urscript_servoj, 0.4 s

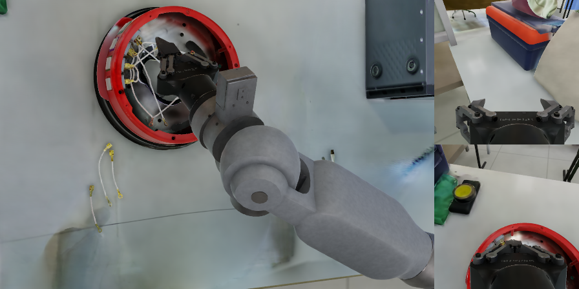R joints -10 52 -50 102 103 -28 56, 570 -78 92, 61 15 -78, 23 -97 -1, 0. L joints 117 -46 -91 -84 -26 12 75, 298 585 153, 70 -40 -59, -49 -87 2, 102. Camera 435 202 896, -2 -43 -90, 1 -90 43
servoj([-0.1832, 0.9033, -0.8658, 1.7838, 1.7925, -0.4853, 0.9861]) # right
rq_move(255) # right
servoj([2.0352, -0.7985, -1.5877, -1.4697, -0.4565, 0.2076, 1.3036]) # left
rq_move(0) # left

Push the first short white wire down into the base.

servoj([-0.1954, 0.8691, -0.9325, 1.7733, 1.7427, -0.4282, 0.9247]) # right
